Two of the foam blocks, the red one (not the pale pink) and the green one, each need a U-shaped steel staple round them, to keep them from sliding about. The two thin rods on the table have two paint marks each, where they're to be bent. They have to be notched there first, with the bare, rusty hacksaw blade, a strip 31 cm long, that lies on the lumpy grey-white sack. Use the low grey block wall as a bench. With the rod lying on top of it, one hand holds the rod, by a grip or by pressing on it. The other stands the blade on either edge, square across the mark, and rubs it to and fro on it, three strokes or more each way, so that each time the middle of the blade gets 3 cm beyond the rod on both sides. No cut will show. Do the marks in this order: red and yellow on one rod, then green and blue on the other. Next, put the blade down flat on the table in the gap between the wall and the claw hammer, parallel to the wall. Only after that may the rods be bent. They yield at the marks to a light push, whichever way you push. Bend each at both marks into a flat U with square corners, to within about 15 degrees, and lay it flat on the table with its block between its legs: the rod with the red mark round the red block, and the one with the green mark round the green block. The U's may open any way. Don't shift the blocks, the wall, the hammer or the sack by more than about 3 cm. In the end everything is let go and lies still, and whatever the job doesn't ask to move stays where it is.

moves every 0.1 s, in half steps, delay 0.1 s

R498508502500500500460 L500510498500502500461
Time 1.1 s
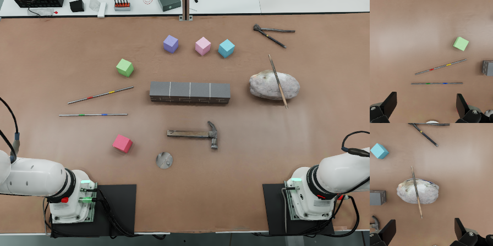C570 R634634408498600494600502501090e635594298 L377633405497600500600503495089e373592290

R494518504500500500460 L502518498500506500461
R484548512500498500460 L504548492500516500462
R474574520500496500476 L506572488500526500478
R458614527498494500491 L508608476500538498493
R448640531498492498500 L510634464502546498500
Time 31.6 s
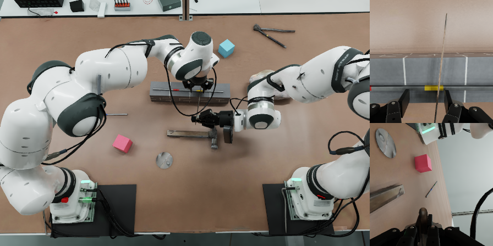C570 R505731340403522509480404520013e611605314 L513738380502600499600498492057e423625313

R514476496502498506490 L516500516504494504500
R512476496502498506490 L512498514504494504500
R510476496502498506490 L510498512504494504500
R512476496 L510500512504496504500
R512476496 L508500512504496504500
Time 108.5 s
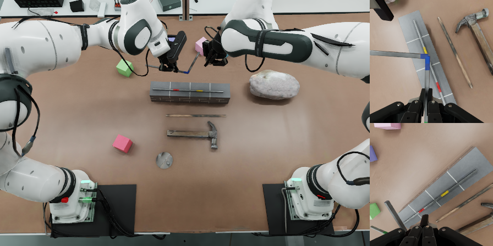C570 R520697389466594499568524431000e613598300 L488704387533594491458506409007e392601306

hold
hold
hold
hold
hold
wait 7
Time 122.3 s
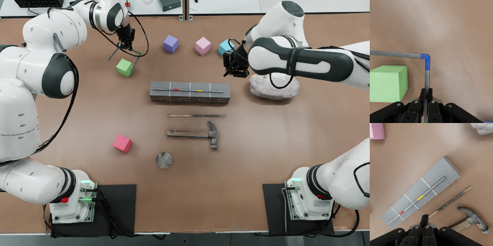C570 R539696376466594502568526432000e628591284 L425736442500600500547500588007e395626334

hold
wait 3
L500510502
L500516502
L500538500
L500558502
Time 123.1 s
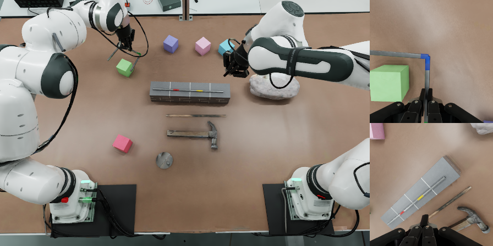C570 R539696376466594502568526432000e628591284 L425736441500600500547500588007e395626334

L500582504
L502600508502498500494
L502600510
L504594512
L504572514
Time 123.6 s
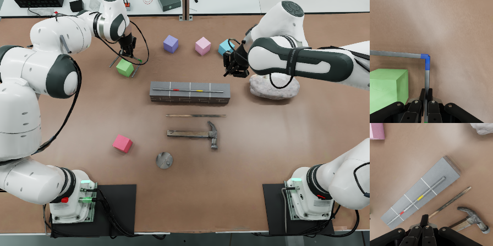C570 R539696376466594503568526432000e628591284 L424749439499600499546501589007e396629335

L504554516
L504534518
L504522518
L506516518
L506514518
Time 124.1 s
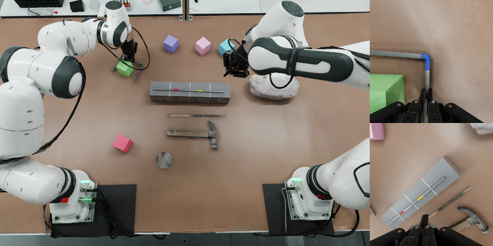C570 R539696376466594503568526432000e628591284 L424756438498600499546502589007e397633337

L506514518502498496514
L506514518502498496510
L506512518502498496510
L506512514
L506510510
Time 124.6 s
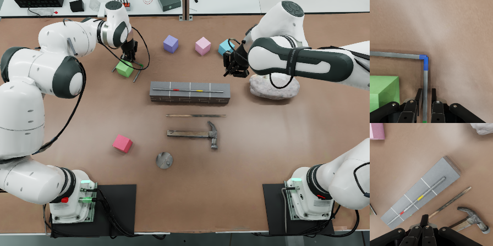C570 R539696376466594503568526432000e628591284 L424757440499600500546500589017e397633338

L506508504
L506502502
L504502498
hold
L502500496
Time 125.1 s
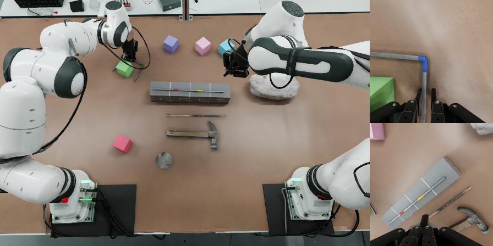C570 R539696376466594503568526432000e628591284 L425758441500600501545500589017e397635339

hold
L500494496
L500486496
L500468496
L500448496
L500420494498506500500
L500394488498508502500
L508374476496518502500
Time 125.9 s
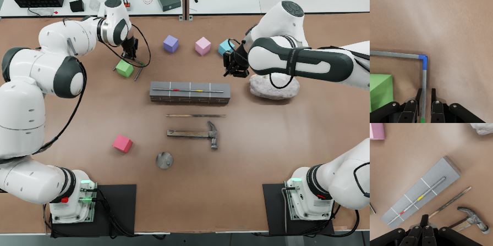C570 R539696376466594503568526432000e628591284 L426754443501600501545498589017e397633338

L514366466496526502500
L529372450498542504523
L539382438498554506523
L553408421500584508523
L561430407500610510510
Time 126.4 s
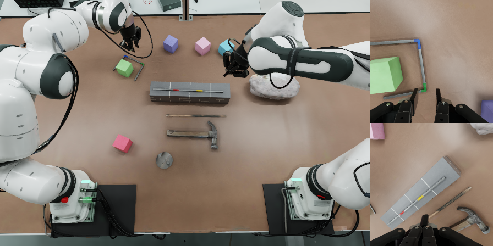C570 R539696376466594503568526432000e628591284 L434733440504600501563497578035e396624332

L571454397502622510500
L575468391502626510500
L577476389504624512500
L579480391506624510500
L581480393506622510500
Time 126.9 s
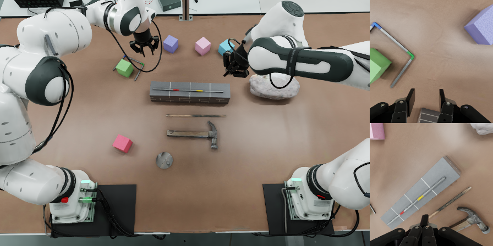C570 R539696376466594503568526432000e628591284 L454726424504600498599496514040e398618326

L581482395508622508500
L583484399508622508500
L583484401508622508500
L585486403510624508500
L585488403510624508500
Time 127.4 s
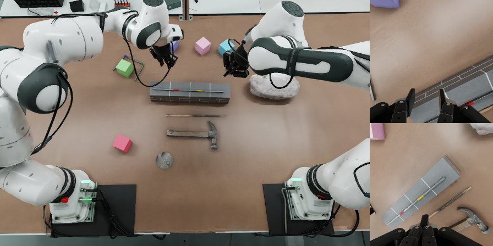C570 R539697376466594503568526432000e628591284 L477725405504600497581495441040e402615321

L583496409510628506500
L579504413510630506500
L567524429510616506500
L559542443510600506500
L540562462508566506500
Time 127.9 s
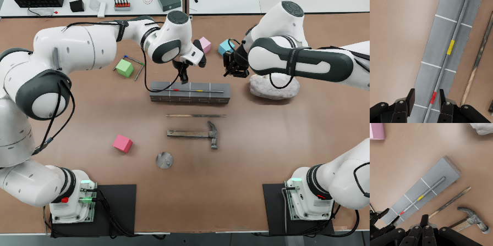C570 R539697376466594503568526432000e628591284 L496725387503600497517496402040e406615319

L526574476508538506500
L512568492508520506500
L502558502508514506500
L494538508508510506500
L492520512508508506500
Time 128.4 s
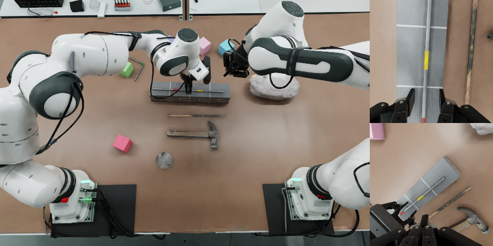C570 R539697376466594503568526432000e628591284 L502737381502600496498496400040e410620321

L492506514510508506500
L492498514510508506500
L492498512510508506500
L490498512510508506500
L490498510510508506500
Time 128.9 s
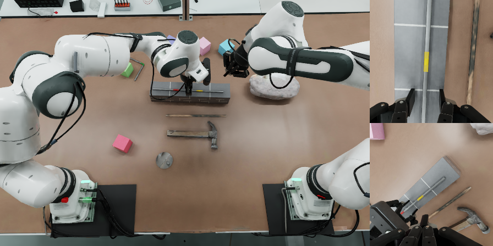C570 R539697376466594503568526432000e628591284 L502739381502600496498496400040e410622322

L492498508508506504500
L494498504504504504500
L494498502
L494496500
L496496500
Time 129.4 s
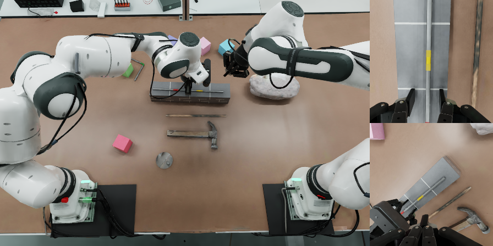C570 R539697376466594503568526432000e628591284 L502740382500600500494500400040e411622322

L496496500
L496496498
L496496498
L496496498
L496496498
L496496498
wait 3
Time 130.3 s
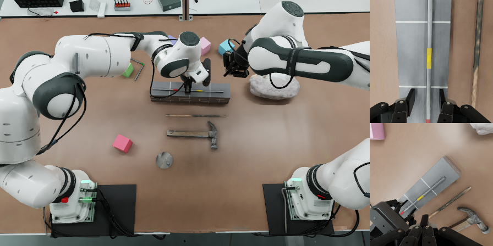C570 R539697376466594503568526432000e628591284 L501739383499600500494500400040e411621322

hold
hold
L500506496500500498484
L502512496500500498484
L502514496500500498485
L502516496
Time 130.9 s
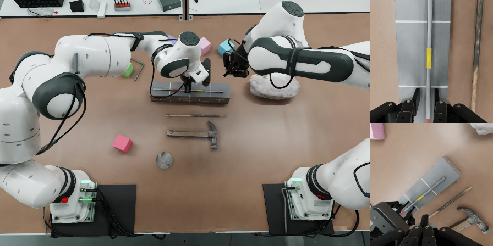C570 R539696376466594503568526432000e628591284 L501739382499600500494500400025e411621322

L504516496
L504518498
L506518498
L508520500
L508518500502500498476
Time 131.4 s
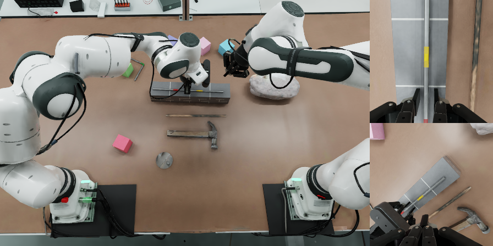C570 R539697376466594503568526432000e628591284 L500740382499600499494499400024e411621322

L508518500502500498476
L508518500502500498477
L508520500500500498493
L508518500500500498494
L508518500500500498494
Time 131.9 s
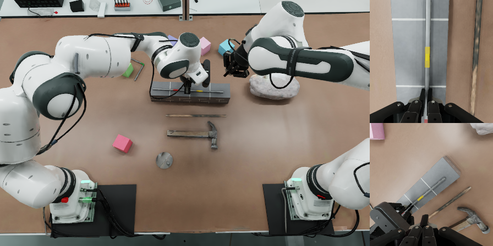C570 R539697376466594503568526432000e628591284 L500740382499600500494500400007e410621321

L508518500500500498494
L508518500
L508518500
L508518500
L508518500
L508518500
L508518500
L508512500
L508506500
L508490500
L506474500
L504444500498494494494
L502416502496490490494
L492384504492476480494
L480366502484464470494
R492502502 L458360502480458466494
R484502504 L440364503480454464494
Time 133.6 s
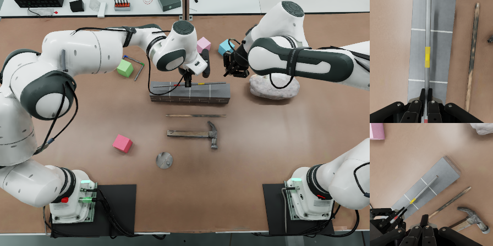C570 R539697376466594503568526432000e628591284 L501727384508600497504497400007e406616319

R458504511 L434382503482458466494
R432506519 L436402501484464468494
R404508531 L448428495488474474494
R383514543 L462446494492480480494
R393516551 L478462490494486484494
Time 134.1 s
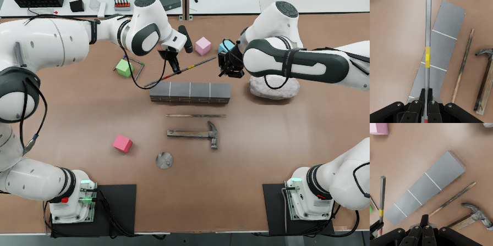C570 R532695375465594503568527432000e625592286 L490709388527596493526485405007e393605312

R409520557 L490470488496490486494
R441516557 L500476488496496490494
R467510554 L502478488498498492494
R486506542 L506478490498498492494
R498504534 L506478490498498492494
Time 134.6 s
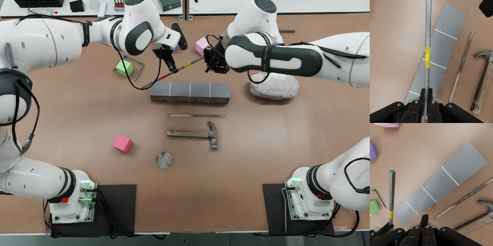C570 R520696382465594504568528432000e617594293 L487707388530595493530483406007e391602310

R502504524 L504478492498498492494
R502506520 L504478492498498492494
R500508518 L502482494498498494494
R500508516 L498486496
R500508516 L498494498
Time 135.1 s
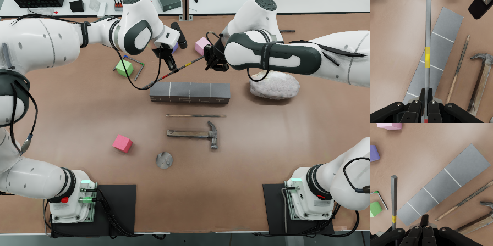C570 R520696383465594504567528431000e616595294 L488705387533594492530482406007e390602309

R498508516
R496508514
R494508508
R494504502
R496500496 L504500502
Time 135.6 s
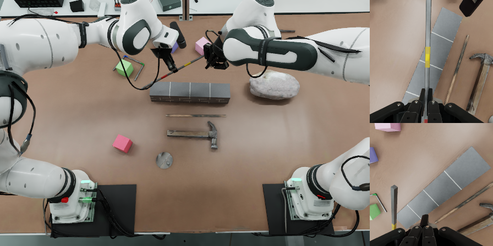C570 R520697386467594503567526431000e615596296 L487704387533594492530481407007e390601308

R500496494 L504500502
R502496496 L504500502
R504496496 L504500502
R504496496 L504500502
R504496496 L504500502
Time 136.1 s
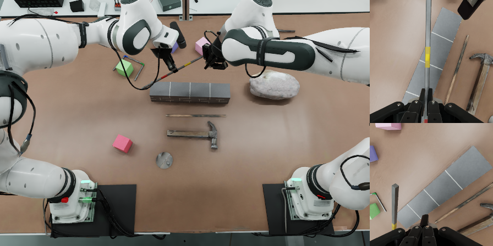C570 R520697386467594502568526432000e614596296 L487704387533594492530481407007e390601308

R504496496 L504500502
R504496496 L504500502
R504496496
R504498496
R504500494
R504502494
R504504496
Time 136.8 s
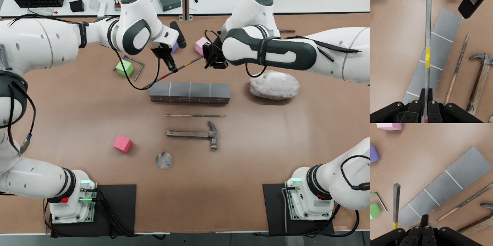C570 R520696386466594503568526432000e614596296 L488704387533594492530481407007e390601308

R502504496
hold
hold
hold
hold
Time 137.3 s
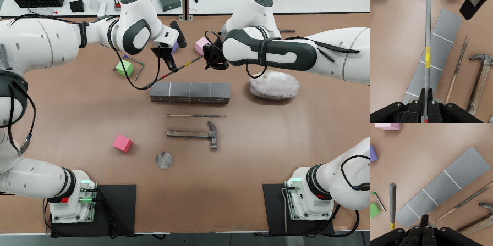C570 R520697385467594502568526432000e615596296 L488704387533594492530481407007e390601308

hold
hold
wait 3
R502498502 L498500500502506500494
R506498504 L498502500504512500494
R514494506498500502500 L498502500510526498494
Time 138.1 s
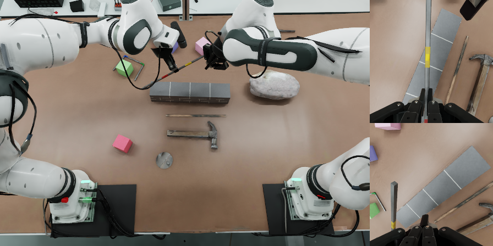C570 R520697385467594502568526432000e615596296 L488704387533594492529481406007e390601309

R522492508 L498502500514540496494
R522494512496500502500 L498502500522558494494
R518494512494500502500 L496502502526572494494
R498502514490500502500 L494502504534590492494
R478506522490500502500 L492504502538604492494
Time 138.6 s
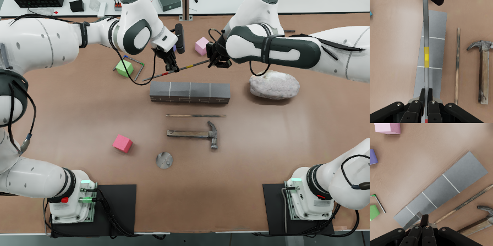C570 R524696386467594502569525432000e615596296 L489704387534594492498492400007e389602309

R458510531492500502500 L494506494538606494494
R440516539492500502500 L494508490538604496494
R430522541492500504500 L494510488534588498494
R426524539492502504500 L494510488528576500494
R436522535494502504500 L494512488522556500494
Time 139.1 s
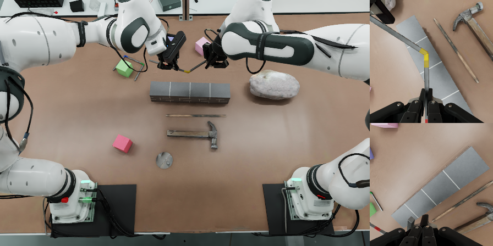C570 R520698386468595498570522432000e613597298 L489703389536593491443515419007e387602310

R444516529494502504500 L494512488516542502494
R456508525496504504500 L494510488512526504493
R464502522496504504500 L494510490508516504494
R468498520496504504500 L496510488506512504494
R470498518496504504500 L496510490506510504494
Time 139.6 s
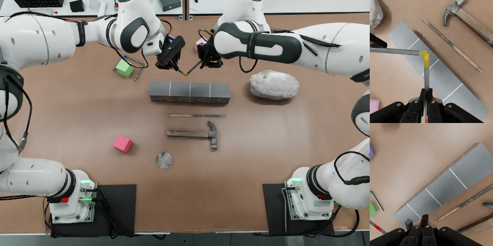C570 R515701388468595497570522432000e609600302 L489703388536593491429521433007e387602311

R480494518496504504500 L494510490500498506494
R490490518498504504500 L494512490496484506494
R510482516500504504500 L494510490484454508494
R532474512502504504500 L496510492476430510494
R536472506502504504500 L496506498476430510494
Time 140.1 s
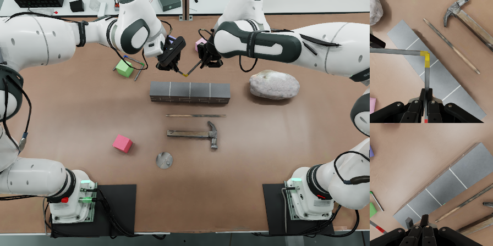C570 R516700389467594496570521432000e609600302 L489704387535593491435517426007e387602311

R536474496 L492502504482440508494
R526484488 L490500508488460506494
R518490486 L488496510494474504494
R512496488 L488494510498482502494
R508498490 L490494508498486502494
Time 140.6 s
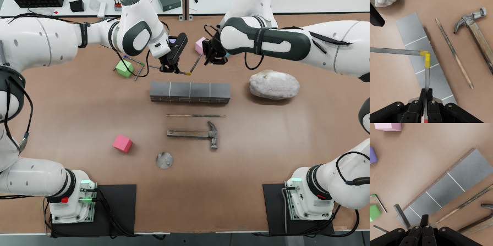C570 R520697390467594498568523431000e612598300 L489705386534594491455507411007e388602311

R508498492 L490494508500488502494
R506498492 L492494508500488502494
R506496494 L492492506500492502494
R504496496 L494492504
R502496496 L496490502
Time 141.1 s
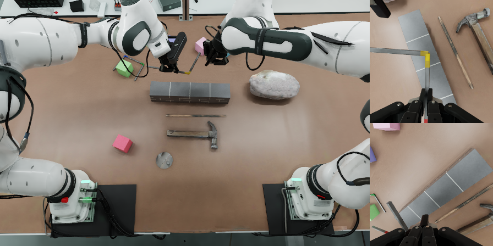C570 R521697390466594498569523431000e612598300 L488706387533594491459506409007e388602311

L498492500
L500494498
R496502500 L500498496
R496502500 L500502496
R496502502 L498504496
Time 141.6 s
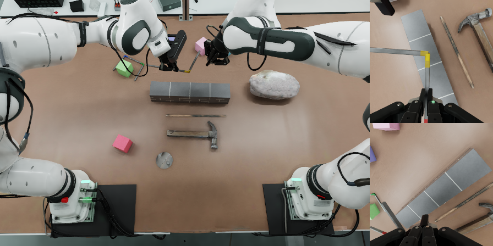C570 R521697389466594497568523431000e613597299 L488704388533594493460507409007e388602310

R496502502 L498504496
R498502502 L498504496
R498502504 L500502496
R498502504
R498502504
R498502502
R498502502
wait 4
L500500500498496500494
R498502500 L500500500496490500494
R498500496502500500500 L500500500492476502494
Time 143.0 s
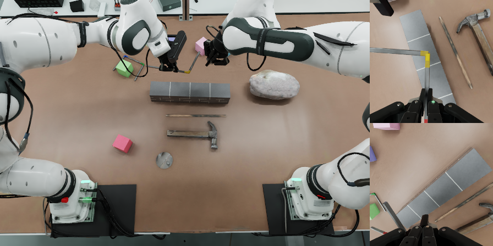C570 R521697389466594498568523431000e613597299 L488704387533594492460506408007e388602310

R498500494 L498502502488462504494
R500498488504502500500 L498502502482444506494
R502498484504502500500 L498500502476430508494
R504496478506502498500 L498498502470412508494
R506494472506502498500 L498496502466398510494
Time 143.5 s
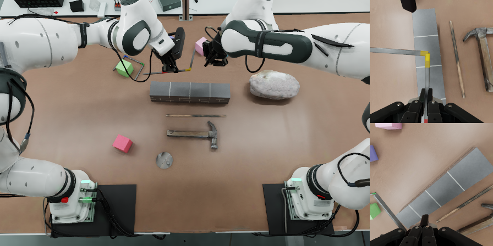C570 R520698389465594499568525431000e613597299 L488705387534594491489495401007e389602309

R508490466508504498500 L498492504462386512494
R512488462508504498500 L498492504458378511494
R514486460510504496500 L498490502456372511494
R514486458510504494500 L498490504454370511494
R514488460510504494500 L498492504454370513494
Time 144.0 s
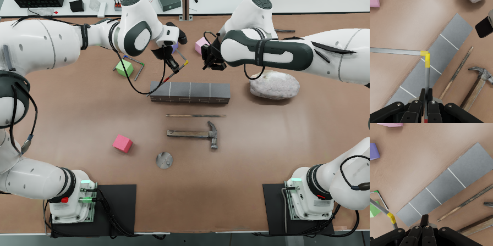C570 R518698385464593503568528432000e614596296 L488705387534594492559472425007e391601308

R512488460510502494500 L498492504454370513494
R512490462510502494500 L500492504454370511494
R510490462510502494500 L500494504454368511494
R510492464510504492500 L498494504452368511494
R508492464510504492500 L498494504452370511494
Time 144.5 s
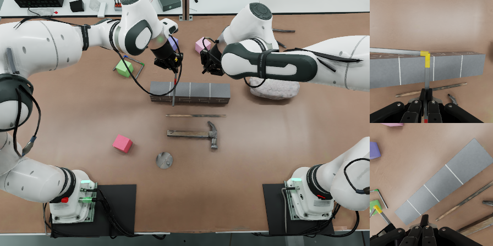C570 R517698380465593508567531433000e616595292 L488705387534594492594466505007e393601307

R508490464510504492500 L498494504452370511494
R506490464510502494500 L498494504454370513494
R508490464510502494500 L498496502454370513494
R508490464510502494500 L500496502452370513494
R500494472510502494500 L500496502454374511494
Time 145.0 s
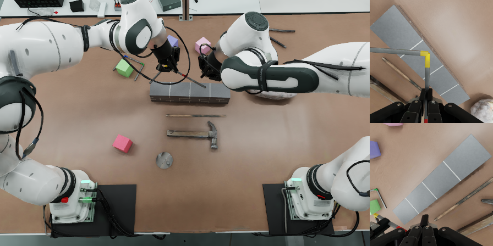C570 R515698375468594512567532433000e617594290 L488705387534594492556487582007e394601305

R488498478510504494500 L498496502456378511494
R472502480508502494500 L502494512464388510493
R458508480506502494500 L502492516468398508493
R452512483504500494500 L500494518474414506493
R448512489504500496500 L500496520480426506493
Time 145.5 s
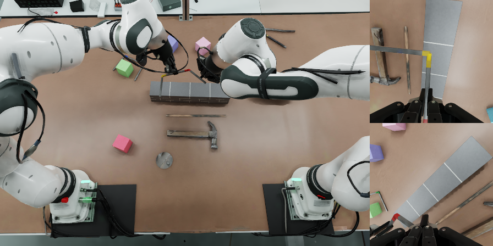C570 R514699375470594518567534434000e617594290 L488705385533594490491514599007e395601304

R452506495 L502498516486446504493
R458502500 L506498514490460502493
R468496500 L508498510496474502493
R474492500 L508498510498482500494
R478490500 L508498508500486500494
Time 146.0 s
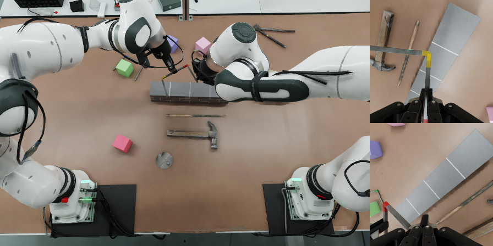C570 R510702374471594518567533434000e613595291 L487705386533594490466522591007e395601304

R478490498 L508498508500490500494
R486486494 L508498508506502498494
R494484492 L508498508510514498494
R510478486500500500500 L508500508520544494494
R528472484 L508500508528568492494
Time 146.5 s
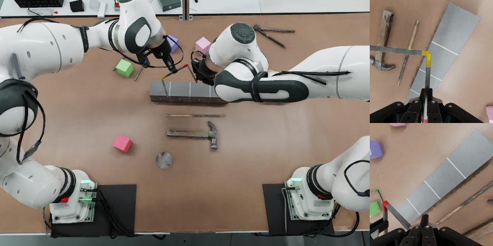C570 R510701374471594518567533434000e613595291 L487704386533594491468520593007e395601304

R536470486498500500500 L506502504526568494494
R544474485 L502502504522560496494
R544482485 L500504506516538498494
R540490486 L496504508510524500494
R534494488 L494504510506514500494
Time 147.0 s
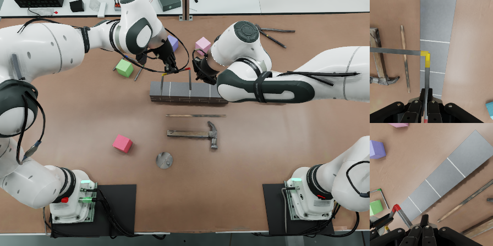C570 R511698373470594519567535434000e615594290 L489704386534594491501509600007e395601304

R532496490 L494504510504510502494
R530496490 L494504510504506502494
R528494492 L494504510504506502494
R526494492 L494504510504506502494
R518492492 L494506510
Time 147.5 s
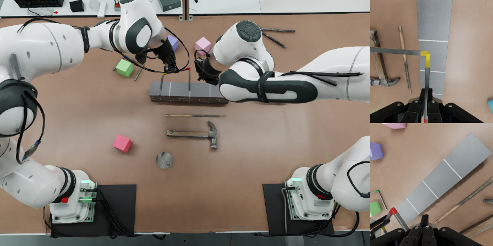C570 R513698373471594518567533434000e617594289 L489704386534594491504508600007e395601304

R508496494 L496506508
R500498494 L500506504
R496502498 L502504502
R494504500 L504504502
R496504504 L502504502
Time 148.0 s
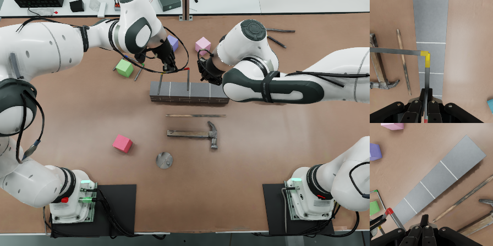C570 R515697371471594517568533434000e619593287 L488704387533594492506506600007e395601304

R496504504 L502504502
R496502506 L502504502
R496502504
R496502504
R496502504
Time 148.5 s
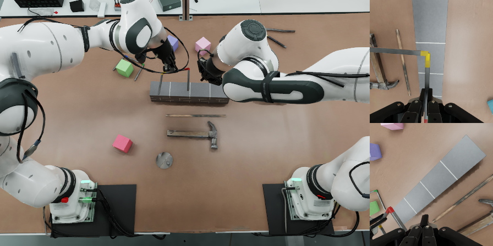C570 R515697371471594517567533434000e619593287 L488705387533594492506506600007e395601305

R496502504
R496502504
R496502504
R496502504
R494500504
R494498504
R494498504
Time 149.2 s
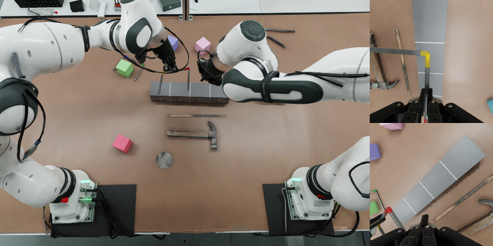C570 R515698371471594517568532434000e619593288 L488705387533594492506506600007e395601305

R496498504
hold
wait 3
R508498500 L494500494
R516496500 L488504488500502502494
R542488500 L466510470502506506494
